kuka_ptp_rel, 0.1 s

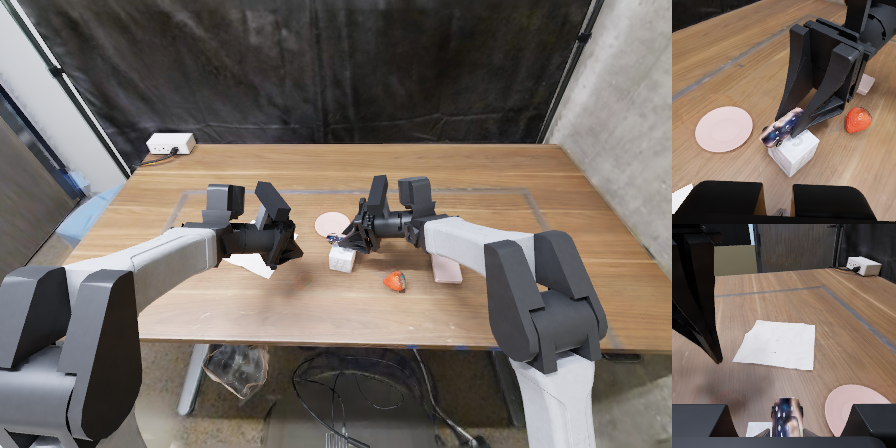R joints 14 134 96 3 -59 -30, 513 15 74, 21 93 -29, 97 -22 -1, 25. L joints -4 110 74 -10 45 33, 455 117 95, 44 -74 -51, -84 -54 5, 0. Camera 37 18 637, 68 2 -73, 2 -100 -2

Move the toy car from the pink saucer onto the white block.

R: PTP_REL {A1 -0.02, A2 -0.52, A3 -1.15, A4 0.53, A5 -0.01, A6 -0.02}
R: GRIP(15.3)
